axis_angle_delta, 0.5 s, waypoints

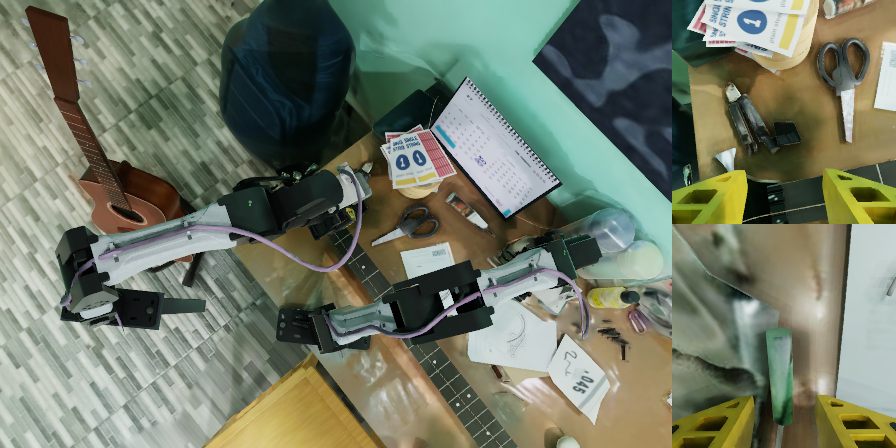R 144 -620 26, -9 -13 -99, -86 51 2, 32. L 243 -242 167, 33 -52 -79, -84 -54 1, 40. Camera 53 -250 1044, 17 2 -99, 10 -99 0

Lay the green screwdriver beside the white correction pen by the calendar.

right position: 0.0 -0.1 -0.9; rotation: -0.41 -0.50 0.76 0.4; gripper: 3.2
left position: 0.5 2.2 3.8; rotation: -0.73 -0.67 0.09 3.6; gripper: 4.0
